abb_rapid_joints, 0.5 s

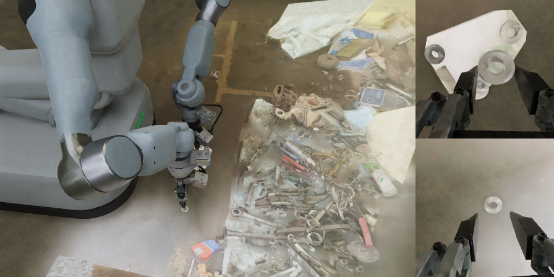R joints -24 40 -70 104 117 -15 55, 221 -189 51, 0 0 -100, 4 -100 0, 37. L joints 9 -67 89 -96 -123 16 -56, 220 40 39, 0 0 -100, -44 -90 0, 40. Camera 386 -845 1000, -9 71 -70, 99 11 -1
T_ROB_R: MoveAbsJ [-23.5,39.6,-69.6,104.3,116.7,-15.2,54.7], vmax, fine, tool0;
T_ROB_R: g_MoveTo 37.5;
T_ROB_L: MoveAbsJ [9.1,-66.8,89.0,-95.6,-122.7,16.4,-55.9], vmax, fine, tool0;
T_ROB_L: g_MoveTo 39.9;

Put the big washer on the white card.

T_ROB_R: MoveAbsJ [-24.4,40.9,-69.9,101.6,115.7,-15.0,53.1], vmax, fine, tool0;
T_ROB_R: g_MoveTo 37.8;
T_ROB_L: MoveAbsJ [10.0,-67.6,89.2,-93.6,-122.0,16.4,-54.6], vmax, fine, tool0;
T_ROB_L: g_MoveTo 27.6;
